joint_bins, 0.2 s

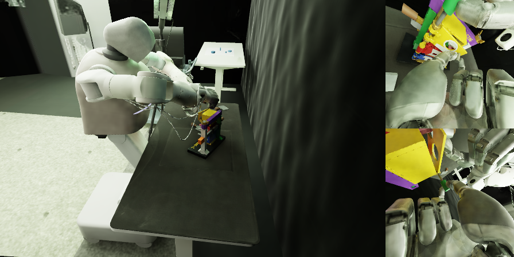R joints 113 -24 -33 96 -55 -19 -20, 475 96 243, -1 60 -80, -99 -10 -6, 12, tips -47 -85 191, -45 -103 191, -28 -79 96, -7 -84 89, 10 -90 78. L joints 59 -54 14 96 107 -49 -33, 415 54 183, 65 -74 -15, -75 -66 2, 10, tips -39 85 190, -39 102 190, -25 77 97, -6 79 93, 13 85 83. Camera 473 -1095 816, -6 84 -53, 100 7 0

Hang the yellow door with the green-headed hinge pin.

127 128 127 128 127 127 128 0 128 128 128 128 128 128 128 128 128 128 128 128 128 128 128 128 128 128 128 128 128 128 0 128 128 128 128 128 128 128 128 128 128 128 128 128 128 128
